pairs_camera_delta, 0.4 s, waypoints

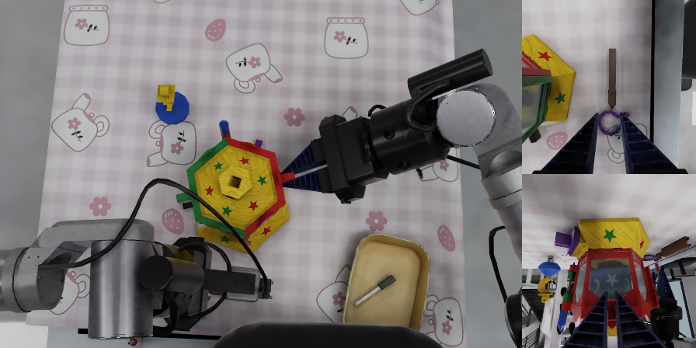R 37 8 873, -75 28 59, 20 96 -21, 11. L -79 168 886, 28 22 93, -8 97 -21, 29. Camera 968, 0 -21 -98

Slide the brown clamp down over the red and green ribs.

R: grip=-11 | L: position x=+0 y=+6 z=+11 rotation rx=-0.3 ry=-1.0 rz=+1.5 grip=+1
